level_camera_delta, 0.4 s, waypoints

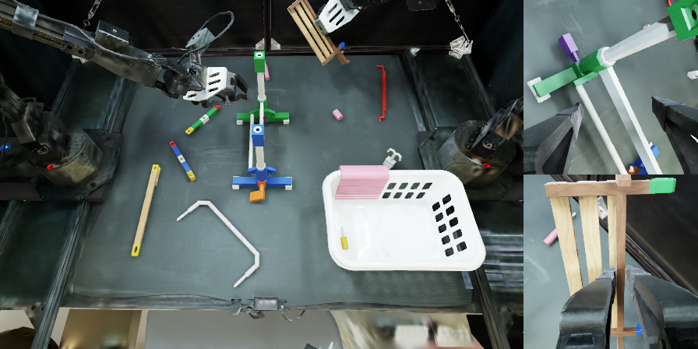R 135 488 716, -42 69 58, 68 -17 71, 7. L -61 547 513, 70 64 32, 71 -59 -38, 59. Camera 674, -2 87 50, 100 2 0

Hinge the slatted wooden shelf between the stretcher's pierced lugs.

R480481493499494558493 L509409544484536458499
